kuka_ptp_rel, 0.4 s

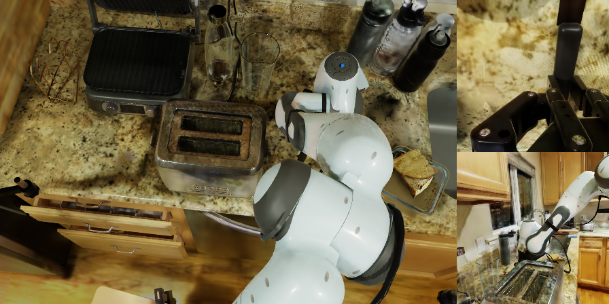R joints -28 49 20 -92 -31 154 18, 741 -120 21, 27 -4 -96, 15 99 0, 21. Camera 93 -14 1056, 40 11 -91, 26 -97 0

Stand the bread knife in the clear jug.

PTP_REL {A1 -0.37, A2 -0.55, A3 0.47, A4 -0.17, A5 0.21, A6 -0.60, A7 -0.27}
GRIP(0.4)
